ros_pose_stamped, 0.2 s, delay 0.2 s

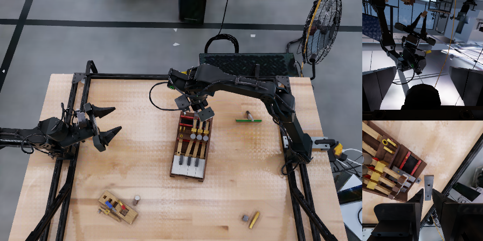R 170 -45 152, 27 4 -96, 84 47 26, 16. L 62 234 212, 40 -91 9, 91 38 -16, 80. Camera -321 20 1040, 42 -1 -91, 1 -100 2
right_pose: {position: {x: 0.1704, y: -0.0453, z: 0.1524}, orientation: {x: 0.507, y: 0.851, z: 0.087, w: 0.106}}
right_gripper: {position: 0.0158}
left_pose: {position: {x: 0.0624, y: 0.2336, z: 0.2120}, orientation: {x: 0.325, y: 0.590, z: -0.453, w: 0.584}}
left_gripper: {position: 0.0798}

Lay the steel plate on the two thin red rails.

right_pose: {position: {x: 0.1379, y: -0.0123, z: 0.1176}, orientation: {x: 0.204, y: 0.965, z: 0.031, w: 0.161}}
right_gripper: {position: 0.0000}
left_pose: {position: {x: 0.0625, y: 0.2336, z: 0.2119}, orientation: {x: 0.325, y: 0.590, z: -0.452, w: 0.584}}
